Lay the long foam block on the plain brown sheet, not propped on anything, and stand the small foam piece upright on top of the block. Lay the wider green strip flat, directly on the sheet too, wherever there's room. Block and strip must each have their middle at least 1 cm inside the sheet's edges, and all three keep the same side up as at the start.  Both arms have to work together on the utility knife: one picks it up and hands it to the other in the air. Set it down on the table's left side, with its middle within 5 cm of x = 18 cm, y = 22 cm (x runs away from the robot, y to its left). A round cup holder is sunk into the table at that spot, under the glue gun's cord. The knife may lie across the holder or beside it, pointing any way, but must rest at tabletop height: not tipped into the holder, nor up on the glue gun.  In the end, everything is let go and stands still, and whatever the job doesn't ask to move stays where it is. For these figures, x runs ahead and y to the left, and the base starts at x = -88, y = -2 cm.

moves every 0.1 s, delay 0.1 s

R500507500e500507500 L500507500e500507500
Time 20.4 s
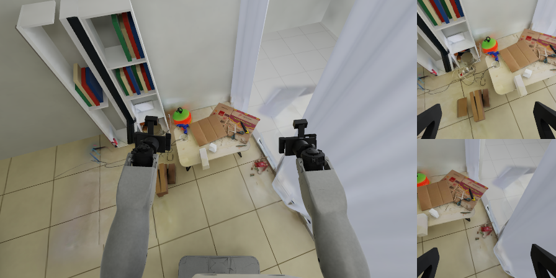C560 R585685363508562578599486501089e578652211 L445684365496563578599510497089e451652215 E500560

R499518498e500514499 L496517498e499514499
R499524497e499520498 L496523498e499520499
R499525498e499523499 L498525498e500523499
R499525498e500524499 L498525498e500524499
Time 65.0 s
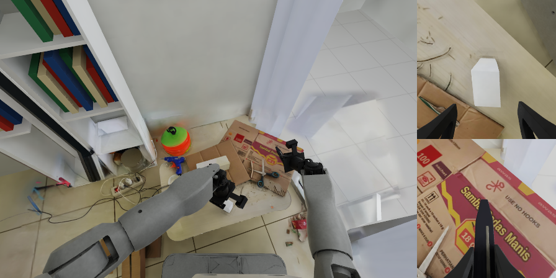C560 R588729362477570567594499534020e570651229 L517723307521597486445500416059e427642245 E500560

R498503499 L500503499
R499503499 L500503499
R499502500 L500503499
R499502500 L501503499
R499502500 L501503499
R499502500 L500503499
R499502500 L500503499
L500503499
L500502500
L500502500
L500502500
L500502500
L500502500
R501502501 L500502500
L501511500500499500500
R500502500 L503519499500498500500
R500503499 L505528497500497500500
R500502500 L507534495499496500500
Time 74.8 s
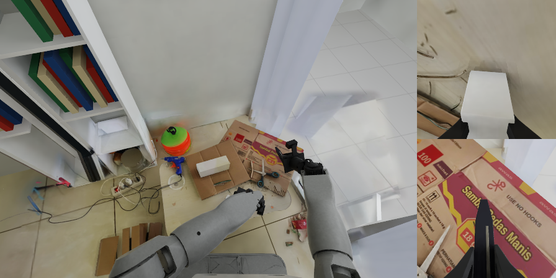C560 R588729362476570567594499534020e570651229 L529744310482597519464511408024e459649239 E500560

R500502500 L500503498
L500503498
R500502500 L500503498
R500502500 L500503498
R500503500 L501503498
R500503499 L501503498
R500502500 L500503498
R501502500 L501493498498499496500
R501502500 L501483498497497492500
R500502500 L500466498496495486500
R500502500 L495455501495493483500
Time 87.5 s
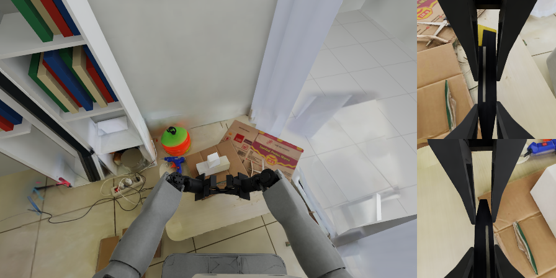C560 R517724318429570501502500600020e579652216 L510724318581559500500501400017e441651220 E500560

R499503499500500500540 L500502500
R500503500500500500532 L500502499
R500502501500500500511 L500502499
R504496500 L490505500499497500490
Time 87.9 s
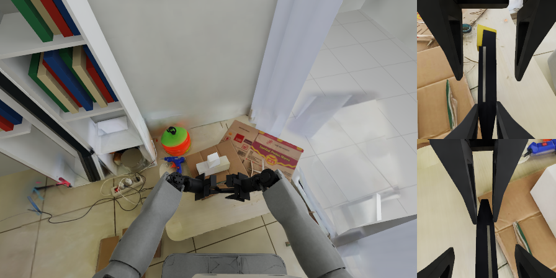C560 R517724318429570501502500600060e579652216 L510724318581559501500501400017e441651220 E500560

R509490499 L480507501500494500490
R515483501 L461511502500489500490
R519480502 L448517499499487500490
R516486499 L438520498499485501490
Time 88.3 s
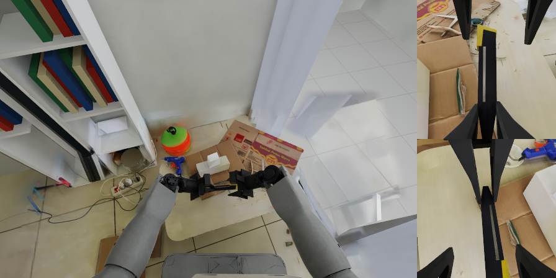C560 R522716320429570502501498600060e582652216 L499726321581558512514501401017e439650217 E500560

R511491498 L436520499499484501490
R505497498 L437520498499483500490
L439519498499484500490
R499502499 L441520498499485500490
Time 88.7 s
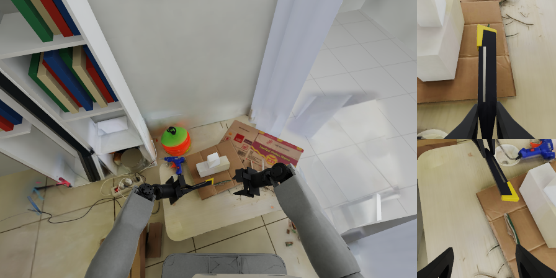C560 R525713319429571502501498600060e585651214 L476731323576558529534501406017e433649211 E500560

R499502498 L442519500500485500490
R499502499 L455523500500488501490
R500502499 L469528499499492501490
R500502500 L487524499500497500490
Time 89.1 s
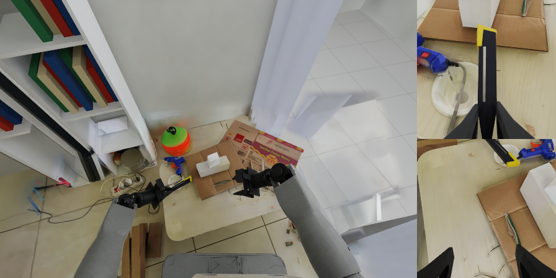C560 R525713319429570502501499600060e585651214 L452741322568559543553501415017e431648210 E500560

R500503500 L497519501
R500502500 L502510505
R500502500 L502506506
R500502500 L500503504
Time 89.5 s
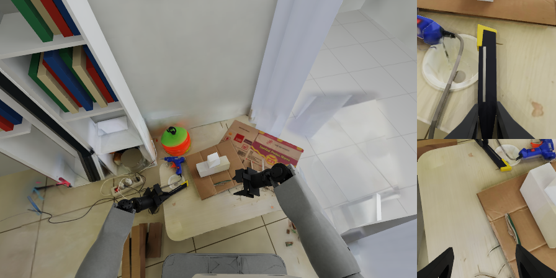C560 R525713319429570502501499600060e585651214 L452747321568559543554500416017e431649212 E500560

R500502500 L500502502
R500502500 L501502501500500500515
R499502500 L501503500500500500515
R499503500 L501502501500500500511
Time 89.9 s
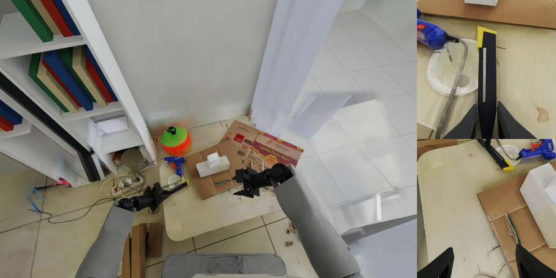C560 R525713319429570502501499600060e585651214 L452747322568559544554501416029e432649213 E500560

R500502500
R500502500
R500502500
R500502500
R500503500
R500503500
R500502500
R500502500
R500502500
R500502500
R500502500
R500502500
R500503500
R500502500
R500502500 L498494499
R500503500 L496486498
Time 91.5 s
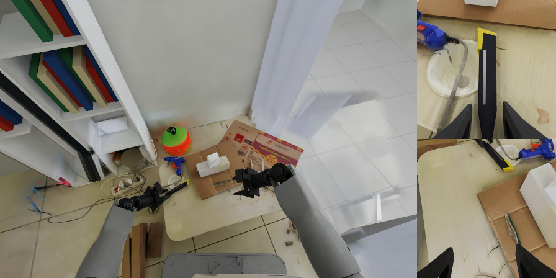C560 R525713319429570502501499600060e585651214 L452746322568559544554500416030e431649213 E500560

R500503500 L494474496
R500502500 L489469492
R500502500 L486471489499500501530
R500503500 L489474490500500500530
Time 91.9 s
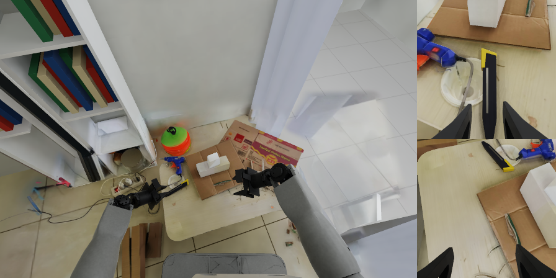C560 R525713319429570502501499600060e585651214 L451735323568558544554501416037e429648207 E500560

R500503500 L494481492500500500517
R500502500 L495487494
R500502500 L497495496
R500503500 L498500497
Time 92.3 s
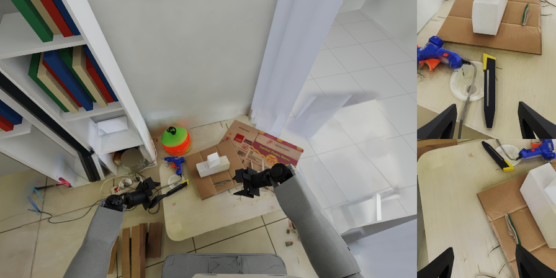C560 R525713319429570502501499600060e585651214 L449727321568558545554501416059e426646200 E500560

R500502500 L498502498
R500502500 L498502498
R500502500 L499502498
R500502501 L499502499
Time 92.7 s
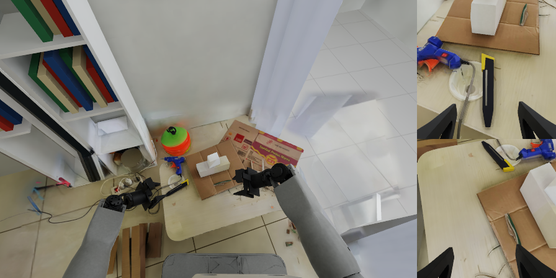C560 R525713319429570502501499600060e585651214 L449727320568558544554501416059e425646200 E500560

R500502500 L499502500
R500502500 L499502500
R500502500
R500502500
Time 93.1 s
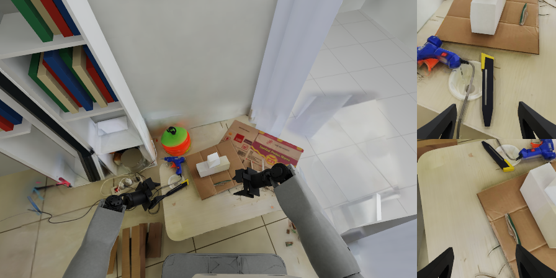C560 R525713319429570502501499600060e585651214 L449727320568558544554501416059e425646200 E500560

R500502500
R500502500
R500502500
R500502500
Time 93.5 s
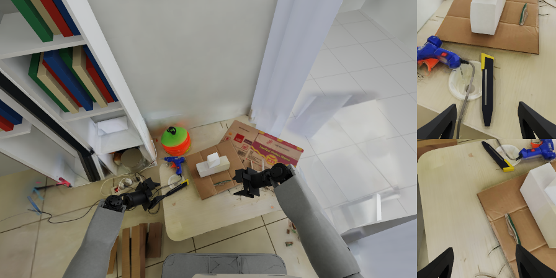C560 R525713319429570502501499600060e585651214 L449727320568558544554501416059e425646200 E500560

R500502500
R500503500
R500503500 L500502500
R500503500 L500502500
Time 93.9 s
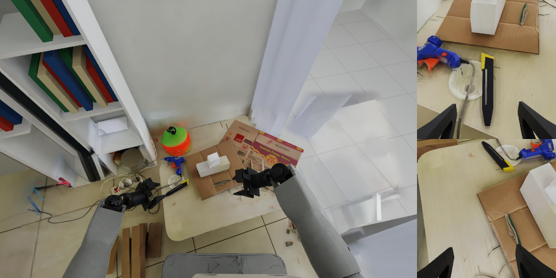C560 R525713319429570502501499600060e585651214 L449727320568558544554501416059e425646200 E500560

R500502500 L500502500
R500502500 L500502500
R500503500 L500502500
R500502501 L500502500
R500502501 L500502500
R500502500 L500502500
R500502500 L500502500
done
